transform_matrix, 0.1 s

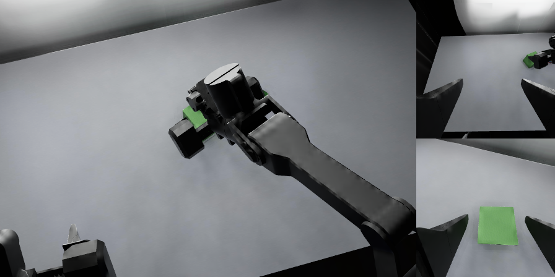R 562 -13 79, 64 27 -71, 39 -92 0, 86. L 345 247 281, 75 -1 -66, -2 -100 -1, 86. Camera 242 61 744, 36 -10 -93, -25 -97 0
right matrix: 0.660 0.387 0.644 0.562 0.274 -0.922 0.274 -0.013 0.700 -0.004 -0.714 0.079; gripper: 0.086
left matrix: 0.658 -0.022 0.753 0.345 -0.024 -1.000 -0.009 0.247 0.753 -0.012 -0.658 0.281; gripper: 0.086

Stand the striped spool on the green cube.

right matrix: 0.660 0.387 0.644 0.560 0.274 -0.922 0.274 -0.014 0.700 -0.004 -0.714 0.094
